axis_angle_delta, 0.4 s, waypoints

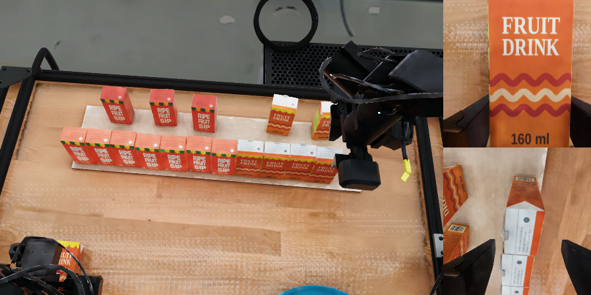R 181 -213 137, -1 20 -98, -100 -6 -1, 50. L -76 257 37, 26 0 -97, -1 -100 0, 47. Camera -160 -30 848, 42 2 -91, 8 -100 1

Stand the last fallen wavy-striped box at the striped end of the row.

right position: -3.4 4.8 4.0; rotation: 0.32 -0.24 0.92 39.3; gripper: 5.1
left position: 0.5 -6.0 3.0; rotation: -0.41 0.13 -0.90 16.0; gripper: 3.1
